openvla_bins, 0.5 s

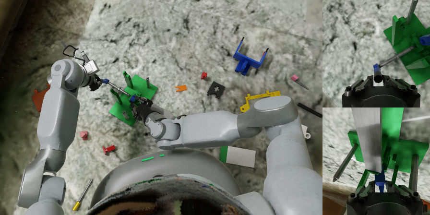R -117 -35 1194, -47 -43 77, -55 83 13, 24. L -257 -111 1206, 13 -3 99, 49 87 -4, 19. Camera 1261, 0 -24 -97

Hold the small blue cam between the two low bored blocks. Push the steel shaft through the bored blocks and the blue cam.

125 126 133 120 144 124 0 128 128 128 128 128 128 0
